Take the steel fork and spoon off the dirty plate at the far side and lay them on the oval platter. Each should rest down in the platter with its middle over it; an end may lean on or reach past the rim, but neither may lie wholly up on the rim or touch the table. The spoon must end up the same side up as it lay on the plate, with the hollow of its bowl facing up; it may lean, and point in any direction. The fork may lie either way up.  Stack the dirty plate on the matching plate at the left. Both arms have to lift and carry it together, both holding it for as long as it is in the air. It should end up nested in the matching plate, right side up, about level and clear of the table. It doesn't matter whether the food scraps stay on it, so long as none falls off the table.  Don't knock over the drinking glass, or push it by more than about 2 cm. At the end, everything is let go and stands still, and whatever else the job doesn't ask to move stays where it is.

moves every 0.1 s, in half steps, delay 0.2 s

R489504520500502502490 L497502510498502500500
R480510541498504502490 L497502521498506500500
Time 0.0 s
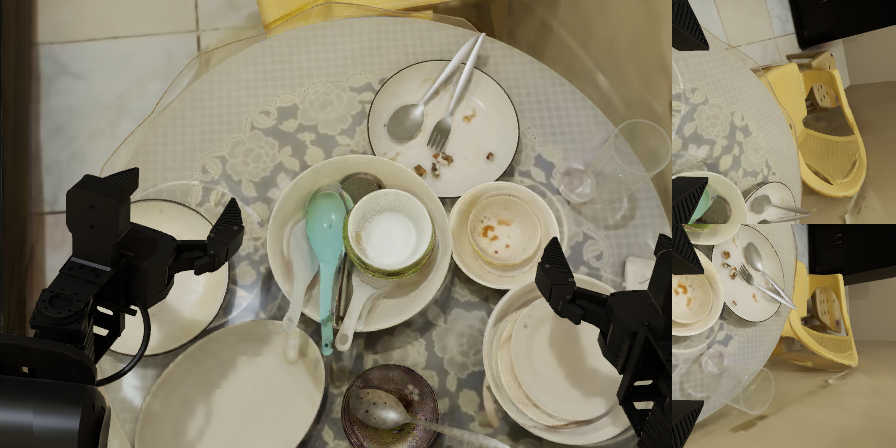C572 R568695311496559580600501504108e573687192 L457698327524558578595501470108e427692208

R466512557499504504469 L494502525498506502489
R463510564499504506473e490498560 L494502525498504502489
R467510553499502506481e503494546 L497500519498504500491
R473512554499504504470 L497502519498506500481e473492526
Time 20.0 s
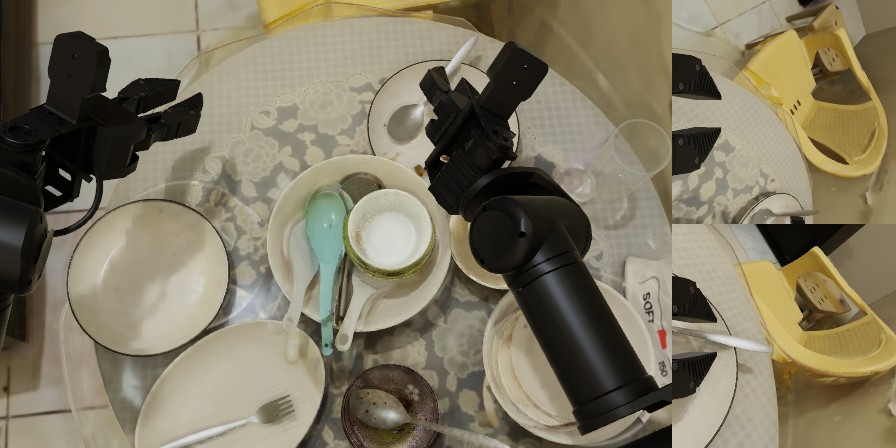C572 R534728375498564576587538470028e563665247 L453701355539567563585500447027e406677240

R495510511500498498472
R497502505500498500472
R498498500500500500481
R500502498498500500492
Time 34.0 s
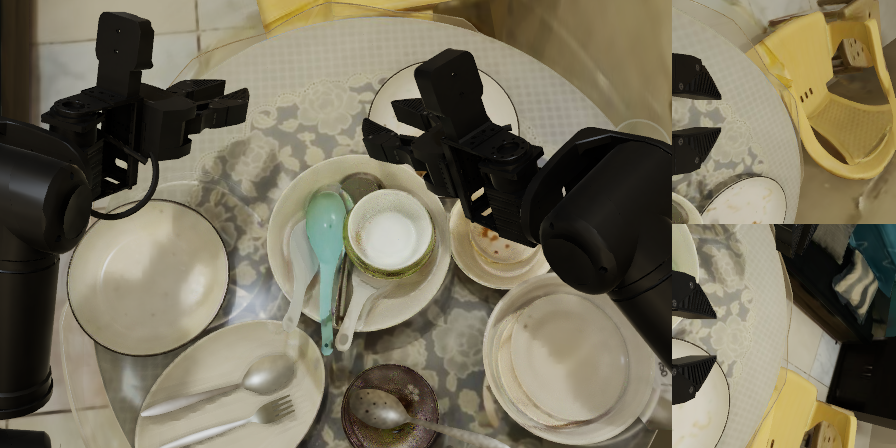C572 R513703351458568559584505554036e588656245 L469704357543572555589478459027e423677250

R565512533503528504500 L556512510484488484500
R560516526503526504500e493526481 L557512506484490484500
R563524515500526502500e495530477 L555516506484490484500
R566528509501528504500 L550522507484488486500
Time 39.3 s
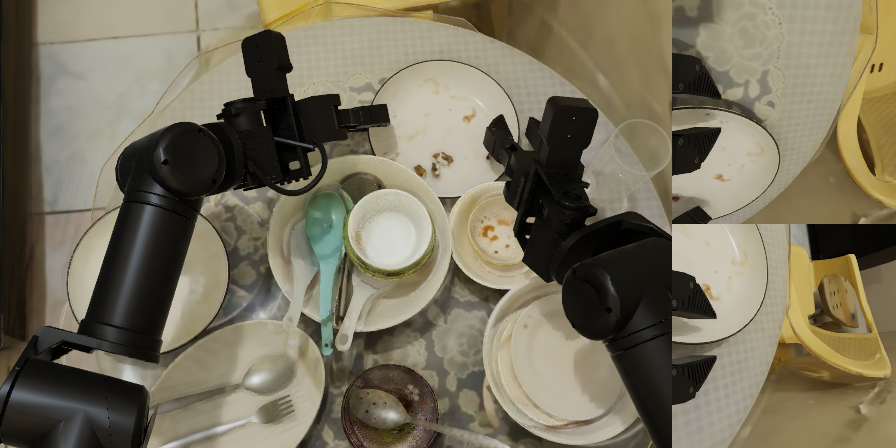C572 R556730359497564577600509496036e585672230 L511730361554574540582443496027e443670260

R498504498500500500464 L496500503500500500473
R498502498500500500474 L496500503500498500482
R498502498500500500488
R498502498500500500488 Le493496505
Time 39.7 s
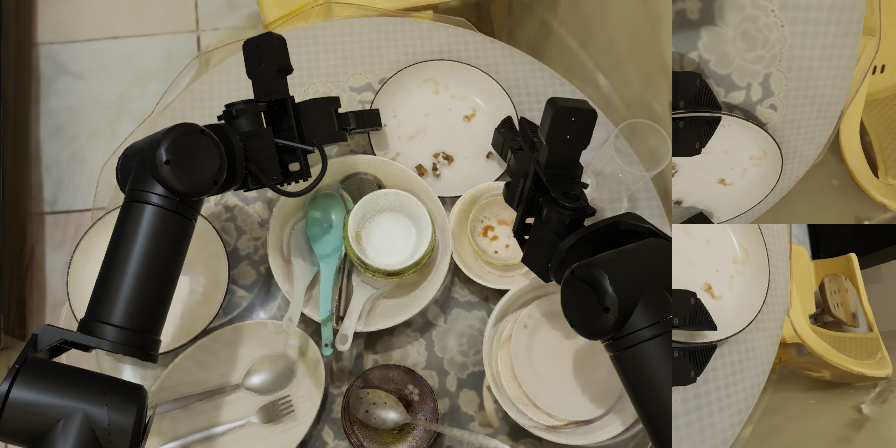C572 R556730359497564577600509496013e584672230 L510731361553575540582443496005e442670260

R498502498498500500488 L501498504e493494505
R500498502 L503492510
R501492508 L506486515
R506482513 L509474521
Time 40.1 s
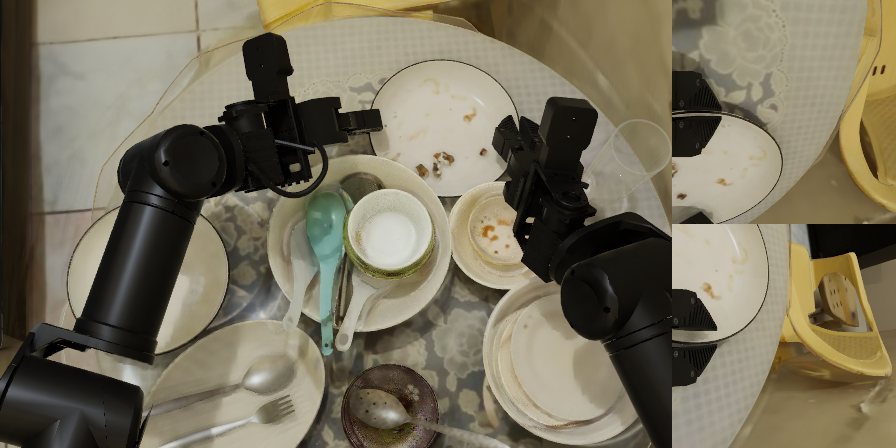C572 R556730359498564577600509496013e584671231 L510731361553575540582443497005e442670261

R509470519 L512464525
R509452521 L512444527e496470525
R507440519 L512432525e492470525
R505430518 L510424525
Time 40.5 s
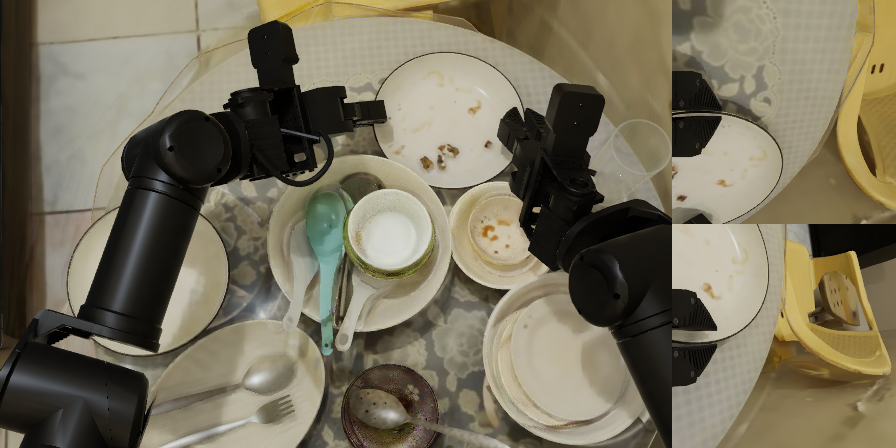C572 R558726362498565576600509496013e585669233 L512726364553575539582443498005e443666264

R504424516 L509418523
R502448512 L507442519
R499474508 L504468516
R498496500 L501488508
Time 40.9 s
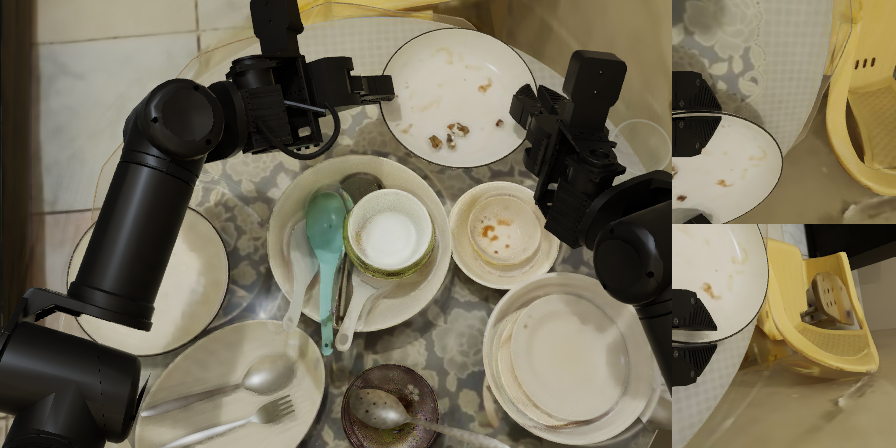C572 R560715364498565576600509495012e587667235 L513716366553575539583444497005e442663266

L501490506
L501490506
L501490506
L501490506
L501490508
L501490508
L501490508
L501490508
L501490506
L501490506
L501490506
R480494499500494500490 L483484496502496498496
R463486497500490500490 L464476489502490500496
R449480495502488498490 L451470483502488498496
R443478496500486498490 L447468479502486498496
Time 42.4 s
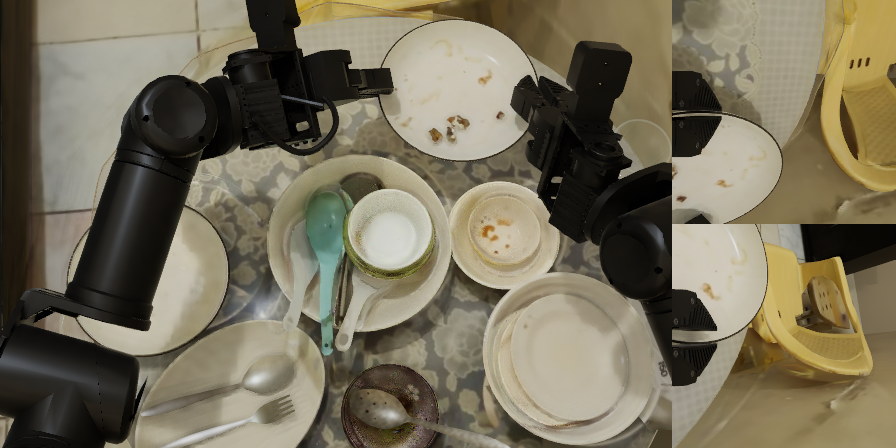C572 R557712364495564576600509499012e587666236 L510713365551575541583444499005e440666264

R437478495500484498490 L440468476502484498496e451540456
R435476495500484500490 L438466475502484498496e445536455
R447484494500486500490 L450476479502488500496
R448488491500486498490 L452480477502486500496
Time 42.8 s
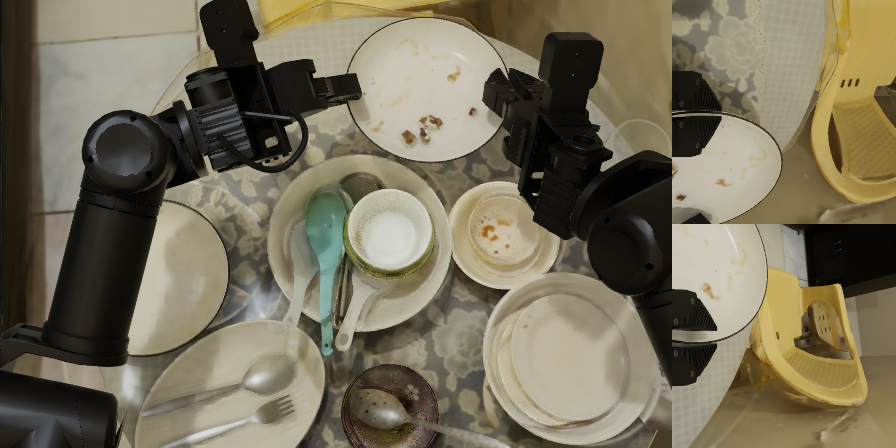C572 R546707364488564576599509507012e586665238 L500708361548575545582443507005e435673257

R438486489500484498490 L443476472502484500496
R438486491500486498490 L444476474502486500496e456522458
R437490487500486498490 L443480470502486498496e451518456
R435492483500484498490 L440484464502484500496
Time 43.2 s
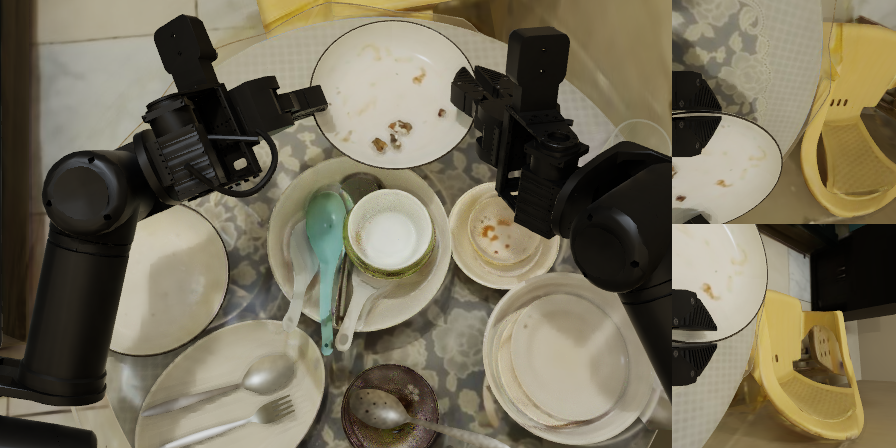C572 R534703362480564575598509518012e584664241 L488704354543575550581443516005e428680247

R441496484498484498490 L447486467502486500496
R439496483500484498490 L447486465502486500496
R434498479500484500490e480504505 L442488462502484500496
R438502479500486500490 L446492463502486500496e462512447
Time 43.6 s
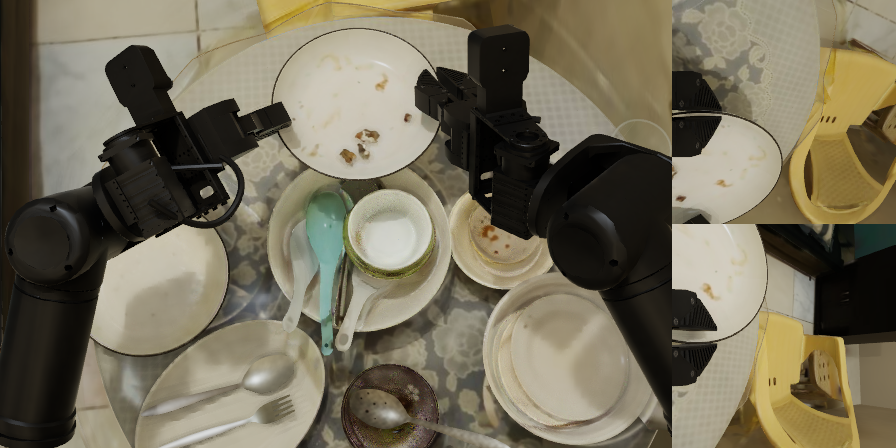C572 R522700360473564572595509528012e582663242 L478702347537575554579443524005e421683238

R438504477498486500490 L448494461502486500496e460508445
R436506475498484498490 L443494458502484500496
R440508474500486498490 L448496459502486500496
R438508475500486498490 L448496459502486500496
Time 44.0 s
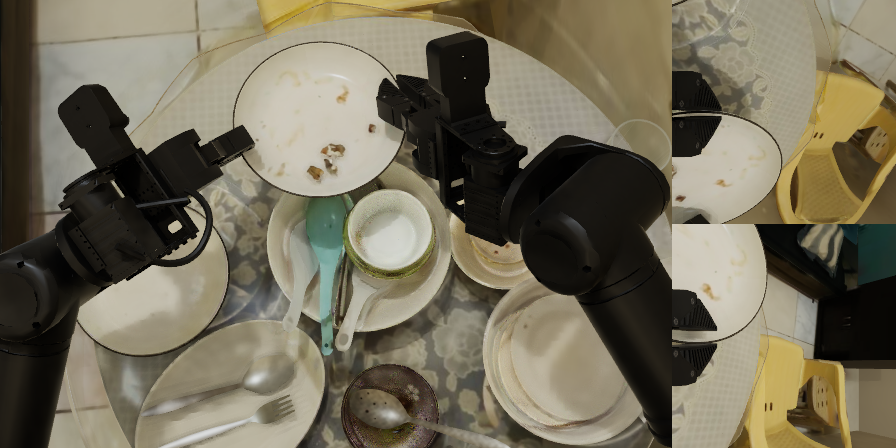C572 R510700356465564569592510538012e578663244 L467701338532575558576443532005e416686227

R433510471500484498490 L445498455500484500496
R440508474500484498490 L450496459502486500496
R441510472500484498490 L451498456502486500496e477498437
R437510471500484498490 L447498453502484500496e476494431
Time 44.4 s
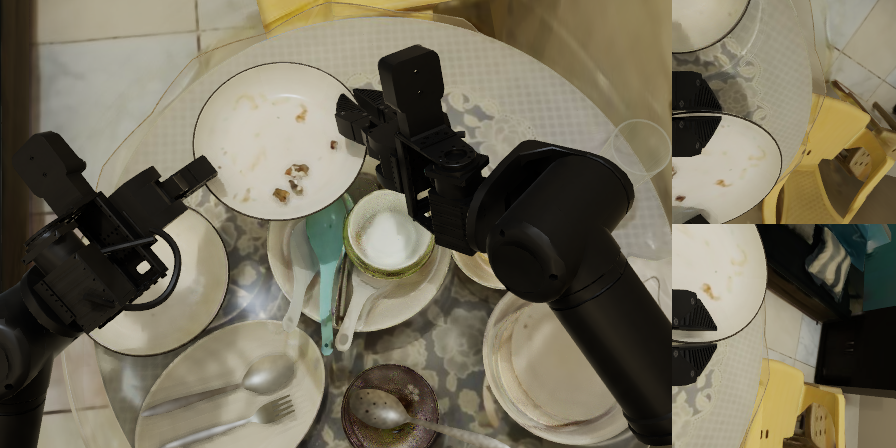C572 R498700351458563565588509547012e575664245 L457702330526575561573444539005e413687214

R441510472500486498490 L452500458502486500496
R441512470500486498490 L452500458502486500496
R437514467500486498490e488490512 L449502453502484500496
R441514470500486498490e490488514 L453500456502484500496
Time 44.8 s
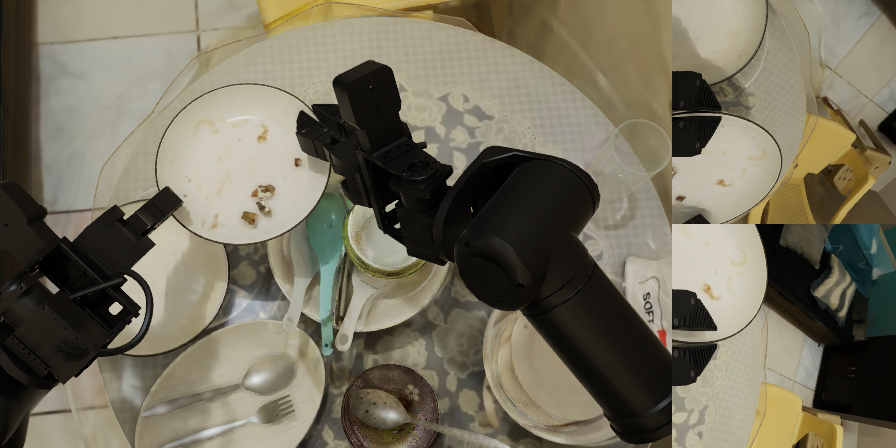C572 R486701346452563561583509556012e572663246 L448703320520575563569443546004e410687201

R443516470500484498490 L455504456500486500496e486482433
R439518466500484498490 L453506452502484500496e484474428
R445518468500488498490 L457504456502486500496
R447526467498486498490 L459512455500486500496
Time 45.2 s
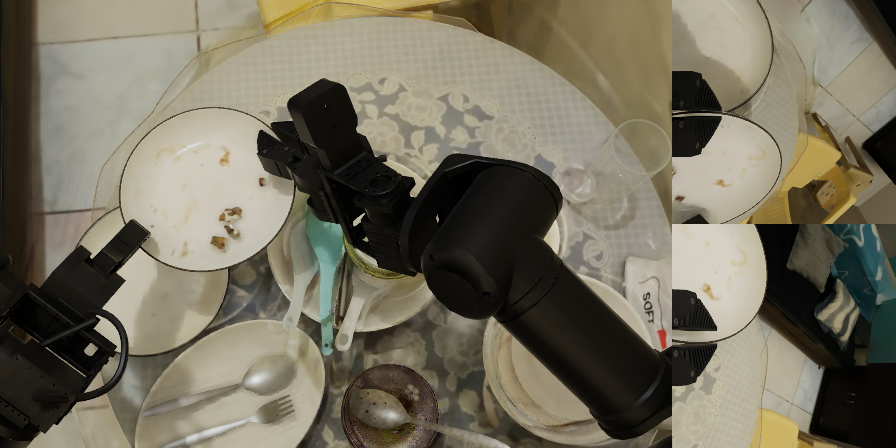C572 R476702341447563556577509563012e570662248 L439704312514575565564443552005e410685189

R443530466498484498490 L457516454502486500496
R453530470500488498490 L464516461502488500496e491468441
R453530470500488498490 L464518459500488500496e487462441
R453534468500488498490e485492510 L466520458500488502496
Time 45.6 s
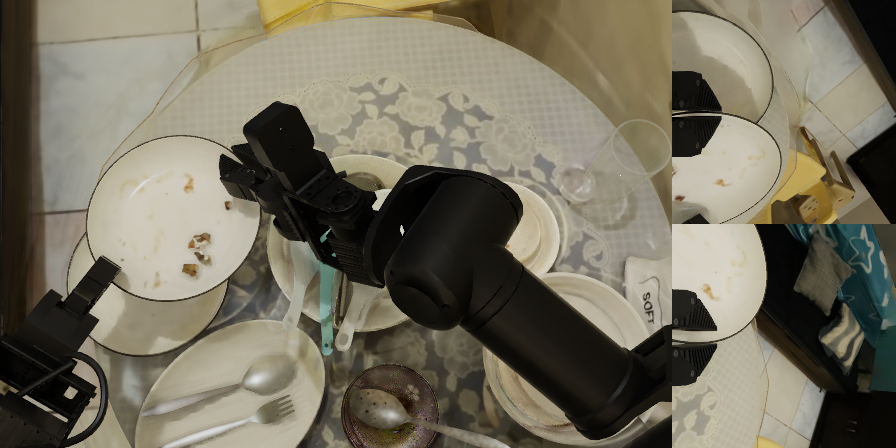C572 R463706334441563550570509571012e565662249 L430708302507574566557443558005e411679174

R455534470500488498490e485490510 L468520460500488502496
R469534478499490496490 L478520471502490500496e489468463
R480534485499492496490 L485520480502492500496e476468475
R488534488 L492520485
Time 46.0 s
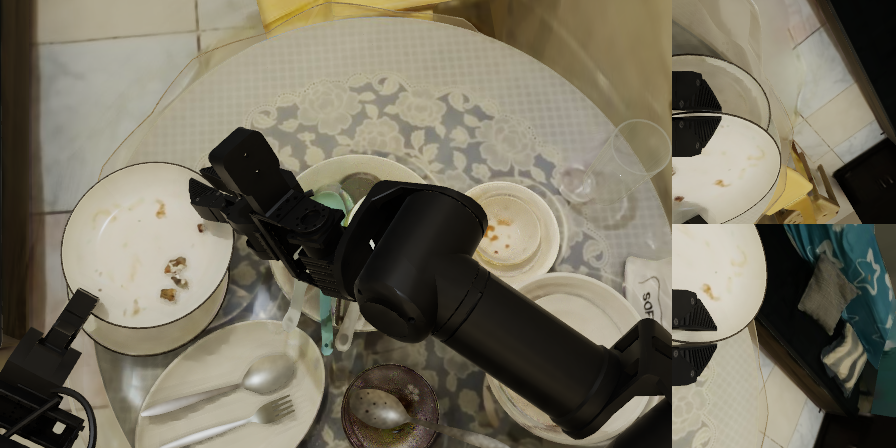C572 R455711329437563546564509576012e563662250 L424713294501574567553443563005e411673164

R492530489500496498490 L494516489500498500496
R495526491 L495512493
R497524492 L497510494500498500497e479484497
R495524493500498498490e501492508 L497510494502496500497e473482498
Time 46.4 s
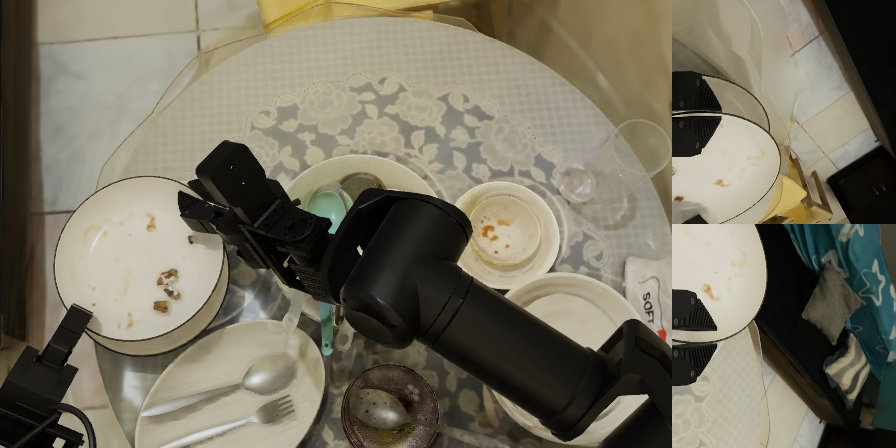C572 R452715327436563543562509578012e561662250 L423716292499575566552443564004e408669161

R495522493e501488510 L497510492
R497522492499496496490 L499510492
R499518496 L498504498
R502512498
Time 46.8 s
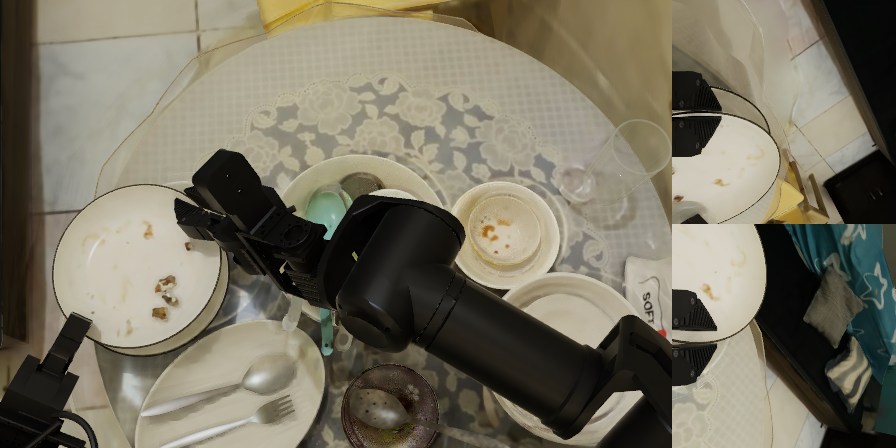C572 R450717326435563542561510579012e561661250 L422719290498575566550443565004e406667160

R502508500 L501496504e489496506
R502508500 L501496504e489496506
R504508499 L501496504
R504508499 L501496504
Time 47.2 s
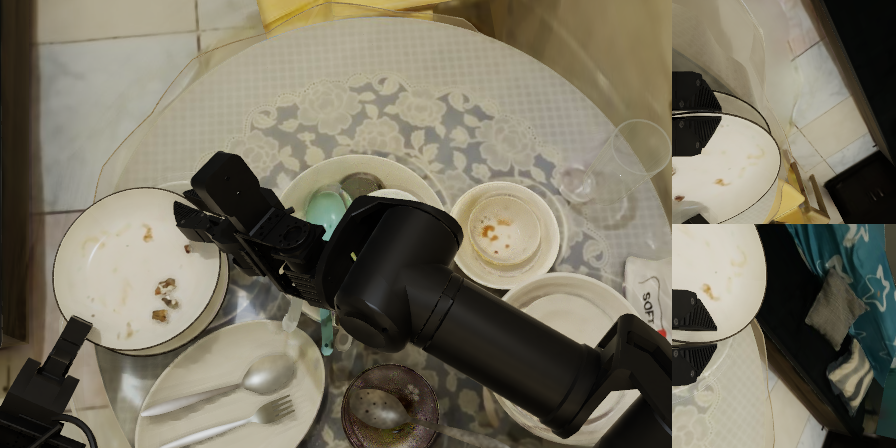C572 R450718326435564542560510579012e561661251 L422719289498575566550443565004e405666160

R504508499 L501496504
R504508499 L500496502
R504508499 L500496502
R502508500 L500496502
R502506500 L500496502
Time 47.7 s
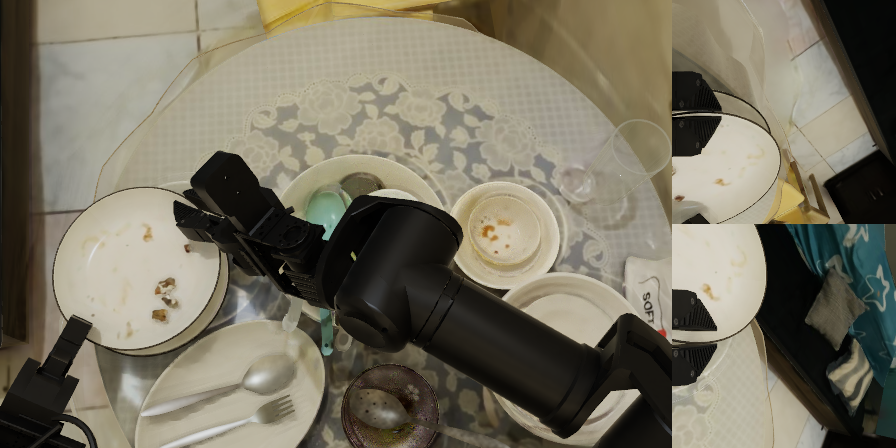C572 R450718326435564542560509579012e561661251 L422719289498575567550443565004e405666160

R502506500 L500496502
R502506500 L500496502
R502504500 L500496502
R502504500 L501496504
R502504500 L500496502
R502504500 L500496502
R502504500 L500496502
R502504500 L500496502
R502504500 L500496502
R502504500
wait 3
R502512500 L500510502
R504522499 L502520502
R504526497 L502530500
R502524498 L502528500
R500520500 L500524500e491502507
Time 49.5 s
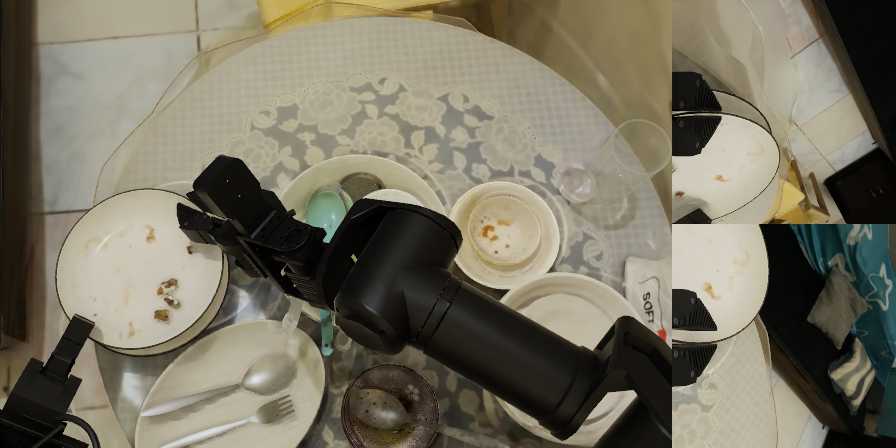C572 R451722326436564542561509579013e560661250 L422722290498574567551443564004e405666160

R500514498 L500518498e487498508
R500512498 L500516498
R500514498 L500518498
R500516498 L500520498
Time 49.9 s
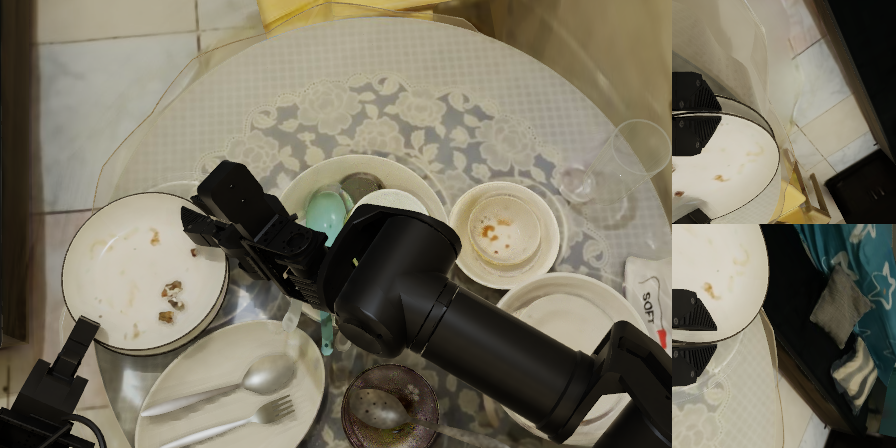C572 R451725326436564542560509579013e560662250 L423725290498574567551443564004e404666161

R498514498e501494504 L500518498
R498508498e503492506 L498512498
L500508498
L502506498
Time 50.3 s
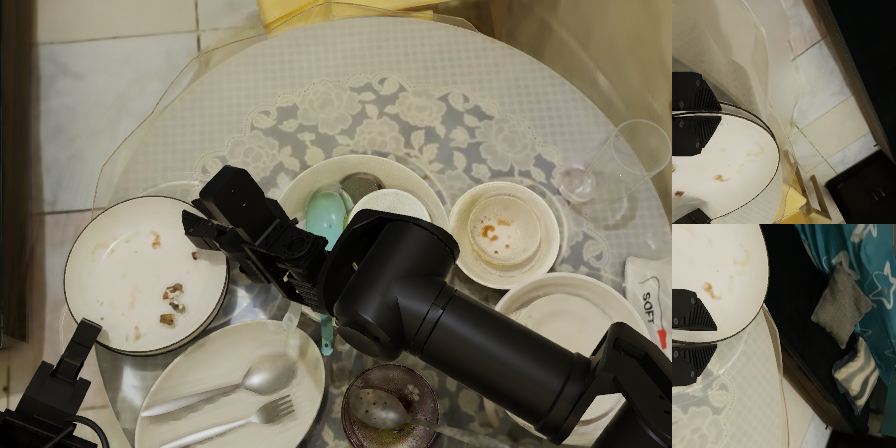C572 R451727326436564542561509579013e559662250 L422727290498574567551443564004e404667161

L502506498
L502506498
L502506498
L502506498
L502506498
R500502498500500500514 L502506498498498498514
R500502498500500500514 L502506498498498498511
R500500498500500502512 L501508496498500500509
R499490506500500502505 L503510492
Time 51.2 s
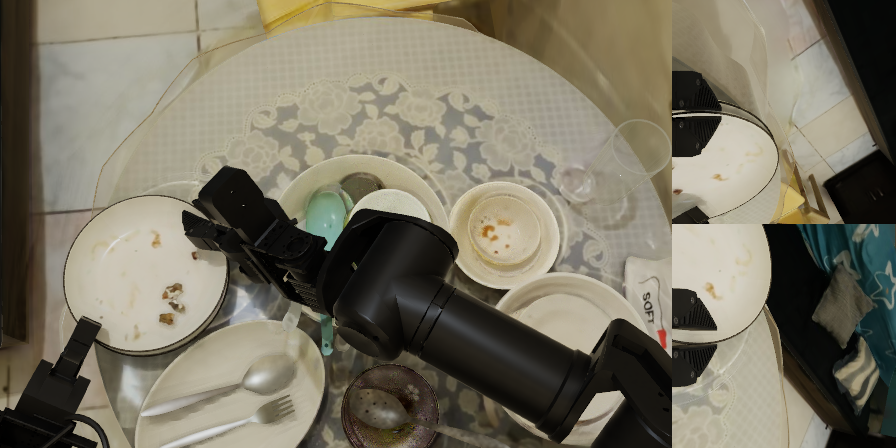C572 R451729325436565542560508579020e559662250 L422726291498573568550442564012e404667162

R499490506 L503510492
R499488508 L503512492
R497488508 L503512492
R497488508 L505512491
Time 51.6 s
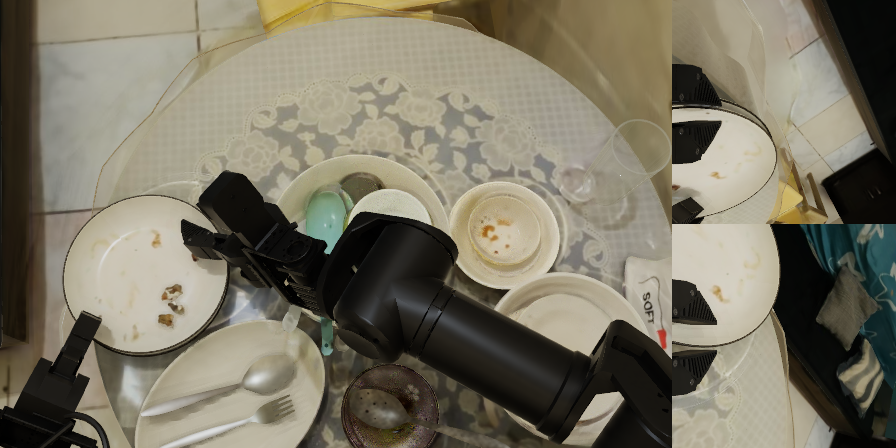C572 R451729325436565541560508580025e559662250 L422726291497573568550442564014e404667162

R497480505 L503504490
R494472503 L500494488
R495454509 L495484479
R498440512 L488476473
R507418509503502506515 L493456467496500501526
